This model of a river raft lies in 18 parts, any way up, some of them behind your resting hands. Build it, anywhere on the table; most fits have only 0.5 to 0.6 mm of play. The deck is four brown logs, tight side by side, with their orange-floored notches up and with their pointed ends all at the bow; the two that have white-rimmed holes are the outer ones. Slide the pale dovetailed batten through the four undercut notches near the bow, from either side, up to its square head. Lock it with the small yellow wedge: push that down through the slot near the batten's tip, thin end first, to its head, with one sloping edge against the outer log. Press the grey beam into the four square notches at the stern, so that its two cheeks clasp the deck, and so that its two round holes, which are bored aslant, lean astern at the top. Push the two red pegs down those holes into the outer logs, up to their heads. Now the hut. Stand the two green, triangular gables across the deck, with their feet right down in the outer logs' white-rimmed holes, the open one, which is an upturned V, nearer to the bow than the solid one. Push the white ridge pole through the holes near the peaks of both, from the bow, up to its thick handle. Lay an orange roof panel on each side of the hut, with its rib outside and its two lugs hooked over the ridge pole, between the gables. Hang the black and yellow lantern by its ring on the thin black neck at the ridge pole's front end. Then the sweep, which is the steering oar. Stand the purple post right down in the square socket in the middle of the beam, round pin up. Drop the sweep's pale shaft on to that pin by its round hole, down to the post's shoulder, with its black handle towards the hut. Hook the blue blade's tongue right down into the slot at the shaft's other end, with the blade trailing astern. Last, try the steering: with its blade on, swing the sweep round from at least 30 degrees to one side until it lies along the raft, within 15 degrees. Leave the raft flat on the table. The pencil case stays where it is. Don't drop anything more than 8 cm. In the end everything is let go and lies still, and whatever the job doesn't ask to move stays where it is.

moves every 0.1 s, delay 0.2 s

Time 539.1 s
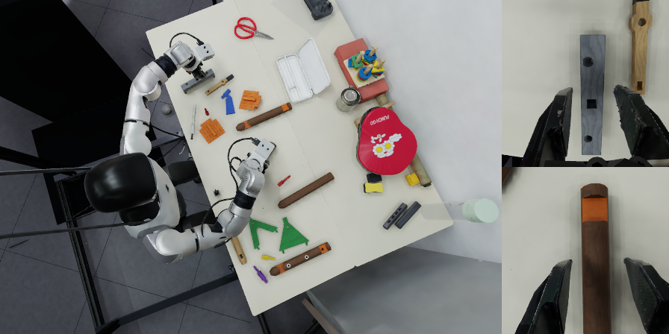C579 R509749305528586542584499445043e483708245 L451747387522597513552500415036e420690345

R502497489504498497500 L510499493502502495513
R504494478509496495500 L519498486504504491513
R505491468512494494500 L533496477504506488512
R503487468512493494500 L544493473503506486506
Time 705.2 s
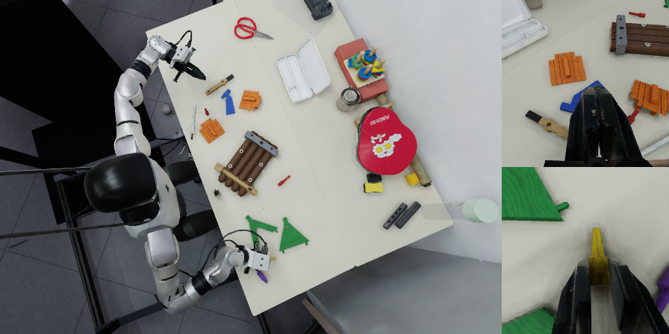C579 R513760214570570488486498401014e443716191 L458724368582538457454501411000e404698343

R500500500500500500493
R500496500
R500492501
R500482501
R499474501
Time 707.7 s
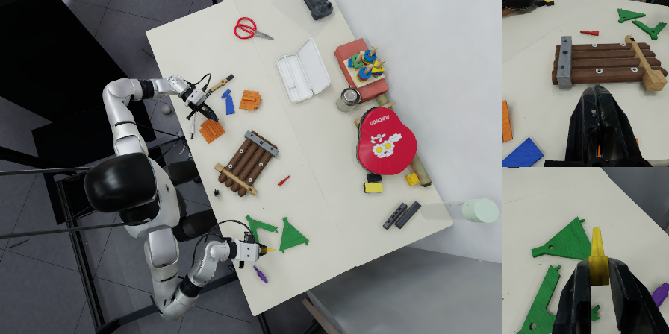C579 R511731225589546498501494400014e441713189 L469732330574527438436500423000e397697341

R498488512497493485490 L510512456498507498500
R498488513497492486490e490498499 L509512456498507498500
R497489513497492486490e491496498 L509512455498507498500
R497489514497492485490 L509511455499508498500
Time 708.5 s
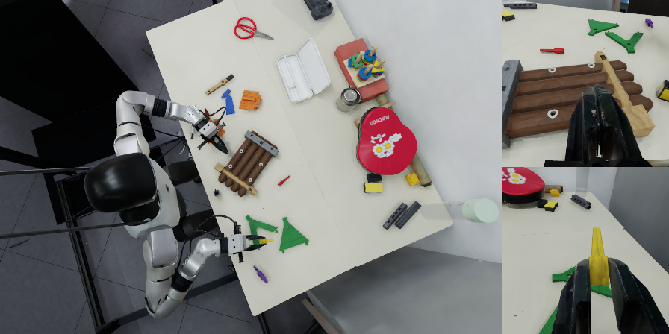C579 R510723233598514513515485402014e434713189 L477739302566520427426500433000e403710340

R495492515497492486490e502499499 L500506484500505499500
R494492517497491484490 L497502493e499506497
R493490520497489481490 L499499494
R491490522496488480490 L500497495
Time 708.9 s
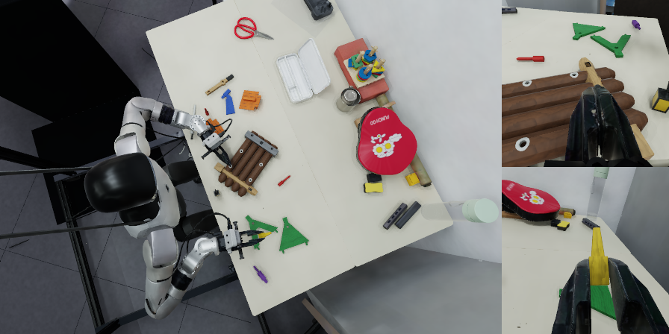C579 R509720238598497522521477405014e434714189 L478741295561519423422500438000e406715338

R491490522496488480490 L501496495
R491491522496488479490 L500497495
R490492522496487480490 L500497497
R490494522496487480490 L500498498
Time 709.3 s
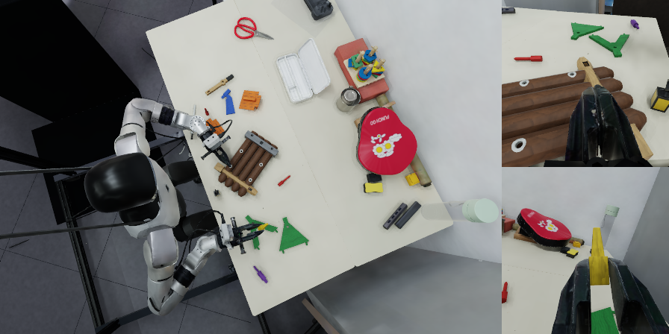C579 R507716244591475535526467409014e435717191 L478741294560518422421500439000e406716337

R490495522496487481490
R490496522496487481490
R489496521496488481490
R490497520496488481490
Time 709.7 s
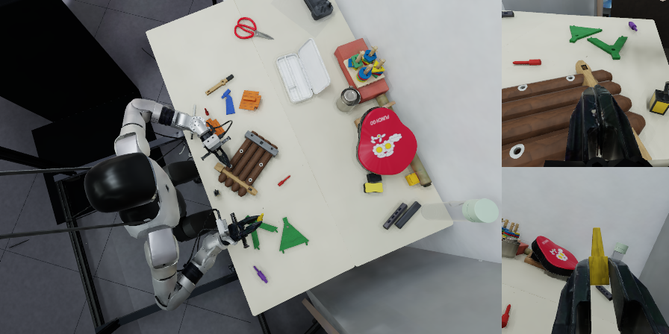C579 R505712251576457548529456415014e440720194 L478741294560517422421501439000e406716337

R490498519496488481490
R490499518495488481490
R490500517496488481490
R491500517496488481490
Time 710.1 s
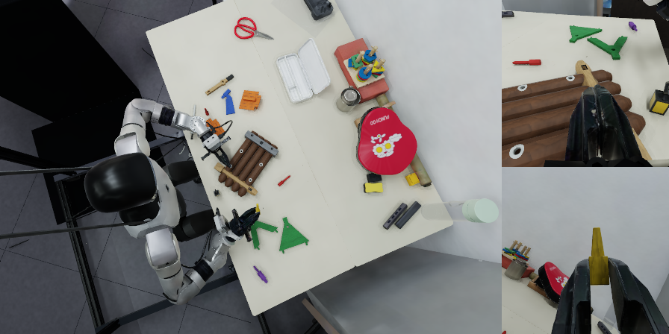C579 R502710258556443559527445421014e447722197 L478741294560517422421501439000e406716337

R492501516493489482490
R492502515491490483490
R493502514487494485490
R494502513484497485490
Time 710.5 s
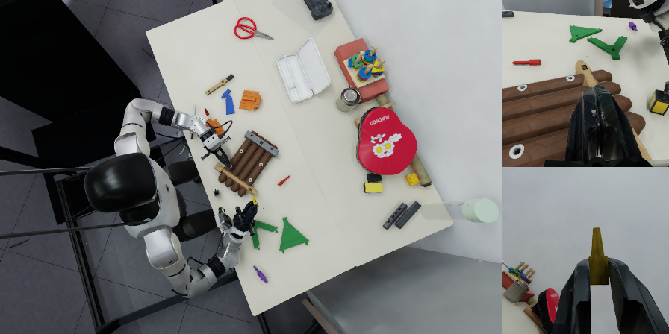C579 R500709264534437570522433429014e454723200 L478741294560517422421501439000e406716337

R495501513482499485490
R496500513483499485490
R497499513483500485490
R497500512483500485490
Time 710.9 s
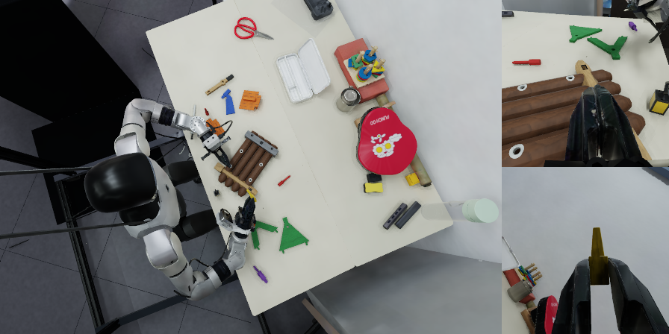C579 R498710268521448583511417445014e457720199 L478741294560517422421501439000e406716337

R498500511483500485490
R498500510483500485490
R499501508483500485490
R499501508483500484490
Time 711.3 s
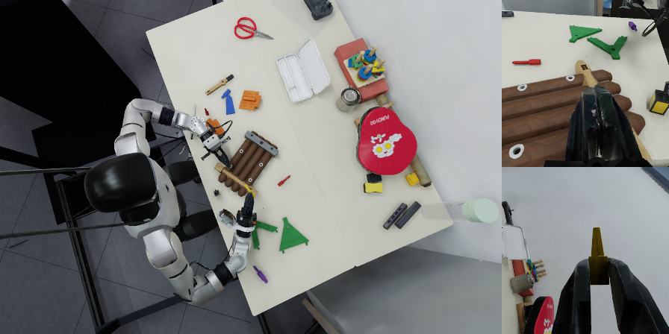C579 R496711272513464592495407465014e459716196 L478741294560517422421501439000e406716337

R500501507483500484490
R500501507483500484490
R500502506483500485490
R500502505483500485490
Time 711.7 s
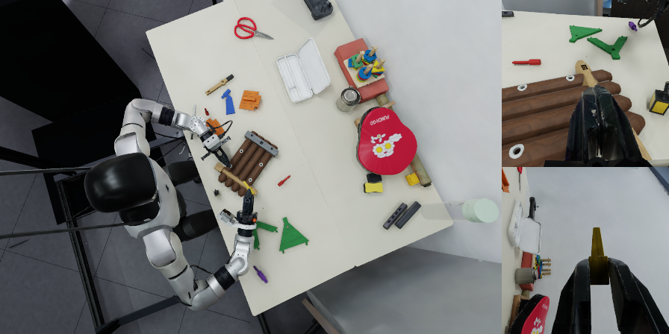C579 R495713274507483598478404485014e461712194 L478741294560517422421501439000e406716337

R500503504483500484490
R501503504483501484490e503492498
R502504504483501484490e503493499
R502503503483500484490
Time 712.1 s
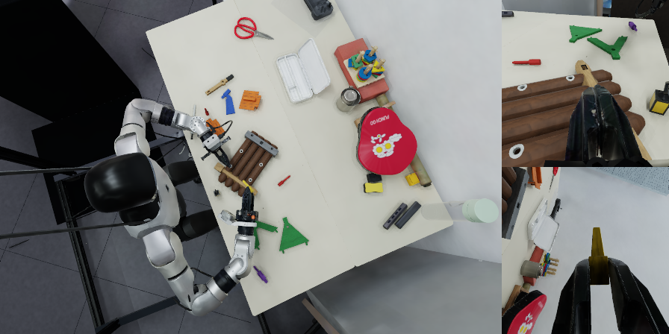C579 R494716276505504600461408506014e462707193 L478741294560517422421501439000e406716337

R502505502483500484490
R502505501483500485490
R502506501483501485490
R503506501483501484490
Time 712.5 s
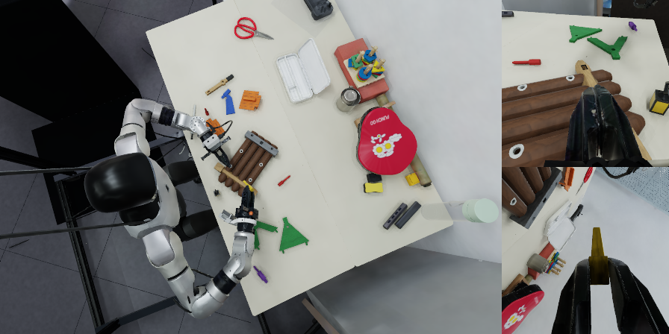C579 R494719277507524597445420524014e464704192 L478741294560517422421501439000e406716337

R503507501483500484490
R504507500483500484490
R503510499482500485490
R502511499482501486490
